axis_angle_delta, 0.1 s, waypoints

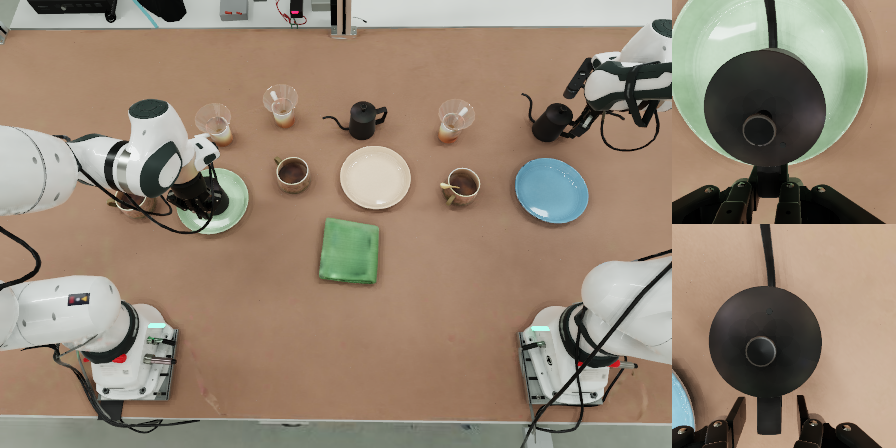R 561 -649 65, 0 0 -100, 81 -58 0, 46. L 288 366 86, -19 0 -98, -2 -100 1, 18. Camera -92 12 1041, 35 1 -94, 1 -100 -1

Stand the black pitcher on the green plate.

right position: -0.2 0.0 0.1; rotation: -0.06 0.37 -0.93 0.6; gripper: 4.6
left position: 0.4 0.3 -1.4; rotation: 0.06 -0.53 0.84 2.5; gripper: 0.0
